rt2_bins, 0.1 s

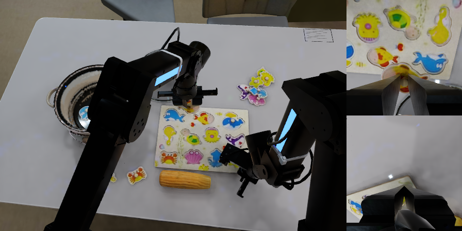R 239 -175 23, 29 10 -95, -81 55 -19, 0. L 420 -8 94, 2 -5 -100, 4 100 -5, 10. Camera -1 0 850, 46 5 -89, -1 -100 -6

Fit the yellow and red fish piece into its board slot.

0 128 128 128 128 127 128 255 125 119 118 127 129 125 255
